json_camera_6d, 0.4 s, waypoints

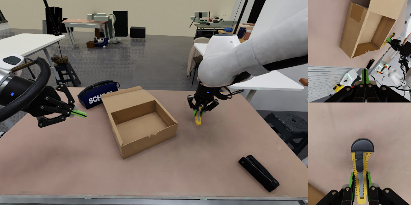R 211 52 639, -5 78 62, 98 16 -13, 25. L -216 34 395, 73 40 55, 41 -91 10, 0. Camera 484, 4 -78 -62
{"right": {"position": [0.211, 0.052, 0.639], "rotation": [0.205, -0.601, 0.773, 0.978, 0.163, -0.133], "gripper": 0.025}, "left": {"position": [-0.216, 0.034, 0.395], "rotation": [-0.540, -0.150, 0.828, 0.411, -0.906, 0.104], "gripper": 0.000}}

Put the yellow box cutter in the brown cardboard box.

{"right": {"position": [0.140, 0.004, 0.576], "rotation": [0.422, -0.562, 0.712, 0.901, 0.344, -0.263], "gripper": 0.000}, "left": {"position": [-0.216, 0.034, 0.395], "rotation": [-0.540, -0.150, 0.828, 0.412, -0.905, 0.105], "gripper": 0.000}}
